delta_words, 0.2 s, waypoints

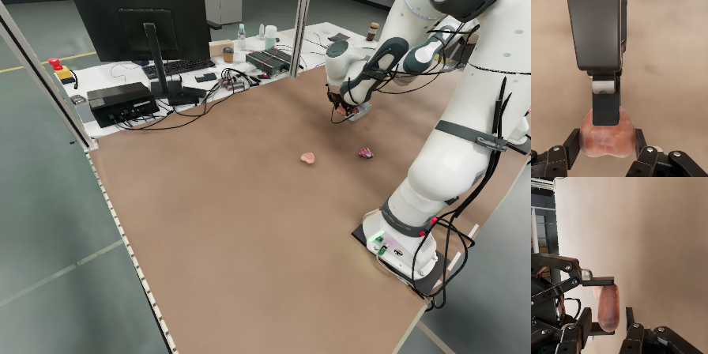R 421 540 936, -65 54 -54, 42 84 33, 41. L 394 558 915, 42 84 35, 64 0 -77, 59. Camera 673, 6 75 66, 100 -8 0

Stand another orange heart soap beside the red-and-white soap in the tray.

R right 0 tipaway 0 close 40 L right 0 tipaway 0 close 40
